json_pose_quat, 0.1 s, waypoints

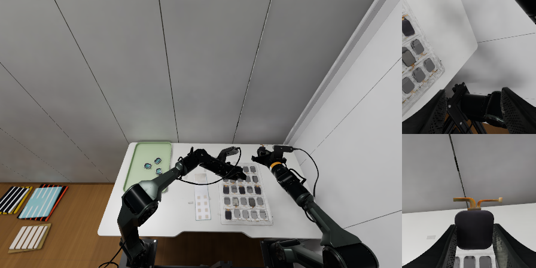R 393 -261 300, 89 11 -44, 5 -99 -15, 33. L 252 -128 304, -10 -84 -53, -34 -48 81, 48. Camera -78 52 977, 65 0 -76, 1 -100 1
{"right": {"position": [0.393, -0.261, 0.300], "rotation": [0.076, -0.847, 0.019, -0.526], "gripper": 0.033}, "left": {"position": [0.252, -0.128, 0.304], "rotation": [0.481, 0.858, -0.175, 0.038], "gripper": 0.048}}

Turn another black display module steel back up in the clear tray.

{"right": {"position": [0.362, -0.224, 0.340], "rotation": [0.127, -0.811, -0.011, -0.571], "gripper": 0.023}, "left": {"position": [0.252, -0.106, 0.339], "rotation": [0.520, 0.847, -0.107, 0.022], "gripper": 0.047}}
